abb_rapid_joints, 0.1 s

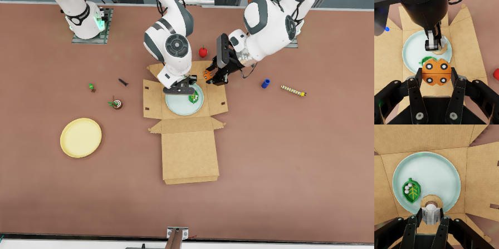R joints 56 34 -5 -101 14 128 44, 360 -8 73, -17 0 -98, -1 -100 0, 41. L joints 17 7 -60 -141 -68 158 108, 366 110 162, -1 -61 -79, -100 1 0, 55. Camera 838 29 927, -32 -1 -95, -2 100 0
T_ROB_R: MoveAbsJ [56.4,33.8,-4.7,-101.3,13.6,128.4,44.0], vmax, fine, tool0;
T_ROB_R: g_MoveTo 41.2;
T_ROB_L: MoveAbsJ [16.9,6.7,-60.4,-141.2,-67.7,157.6,108.5], vmax, fine, tool0;
T_ROB_L: g_MoveTo 55.2;

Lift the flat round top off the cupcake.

T_ROB_R: MoveAbsJ [56.4,33.6,-4.5,-101.5,13.7,128.6,44.1], vmax, fine, tool0;
T_ROB_R: g_MoveTo 27.2;
T_ROB_L: MoveAbsJ [16.8,7.2,-60.4,-141.0,-67.4,157.7,108.3], vmax, fine, tool0;
T_ROB_L: g_MoveTo 41.4;
